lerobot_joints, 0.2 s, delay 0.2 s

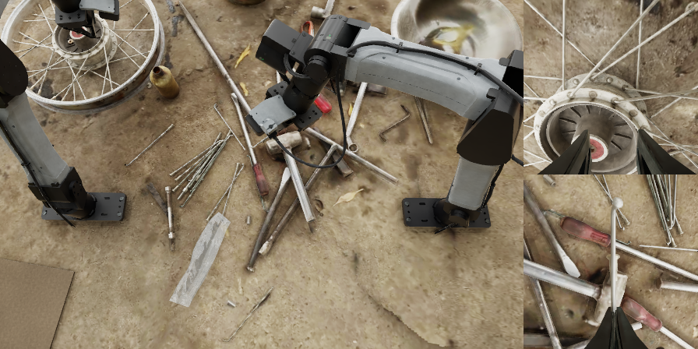R joints 63 115 105 -69 -16 -67, 153 -36 152, -16 30 -94, 75 65 8, 2. L joints -2 118 111 -76 -1 81, 426 432 137, 13 2 -99, -98 -13 -13, 36. Camera -141 -11 767, 29 2 -96, 2 -100 -1
{"right_j1.pos": 62.8, "right_j2.pos": 114.9, "right_j3.pos": 105.3, "right_j4.pos": -68.7, "right_j5.pos": -16.4, "right_j6.pos": -66.8, "right_grip.pos": 3, "left_j1.pos": -1.9, "left_j2.pos": 118.2, "left_j3.pos": 111.3, "left_j4.pos": -75.7, "left_j5.pos": -1.3, "left_j6.pos": 80.8, "left_grip.pos": 37}

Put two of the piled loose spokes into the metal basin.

{"right_j1.pos": 54.8, "right_j2.pos": 105.7, "right_j3.pos": 99.4, "right_j4.pos": -72.3, "right_j5.pos": -12.5, "right_j6.pos": -61.4, "right_grip.pos": 0, "left_j1.pos": -8.2, "left_j2.pos": 112.6, "left_j3.pos": 104.3, "left_j4.pos": -70.1, "left_j5.pos": -0.8, "left_j6.pos": 71.4, "left_grip.pos": 38}
